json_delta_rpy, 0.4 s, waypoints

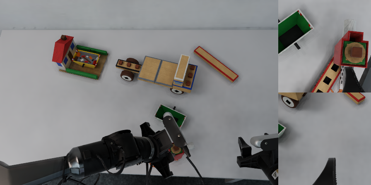R 167 -275 167, 76 11 -64, 15 -99 1, 64. L 143 -43 159, 18 -45 -88, -91 -40 2, 32. Camera 1 -6 849, 41 6 -91, 1 -100 -6

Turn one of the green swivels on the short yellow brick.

{"right": {"position": {"x": 0.0, "y": -0.1, "z": 0.0}, "grip": 0.65}, "left": {"position": {"x": 8.9, "y": -21.8, "z": -35.7}, "rotation": {"roll": -0.9, "pitch": -1.1, "yaw": -4.1}, "grip": 0.31}}
